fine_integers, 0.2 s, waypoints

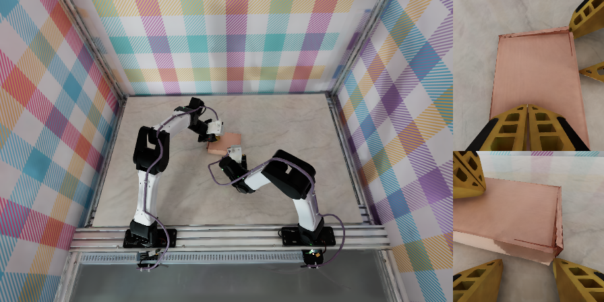R 353 -26 18, 86 7 -50, 9 -100 2, 52. L 438 46 54, 1 -64 -77, -98 14 -14, 0. Camera -162 0 963, 50 0 -86, -1 -100 -1
35269,-2606,1831,-26917,-1356,-15502,5194,43792,4588,5408,16609,-20124,7461,0

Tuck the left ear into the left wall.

34983,-2441,1847,-26820,-1464,-15440,5115,43607,4666,5212,16613,-20085,7259,0
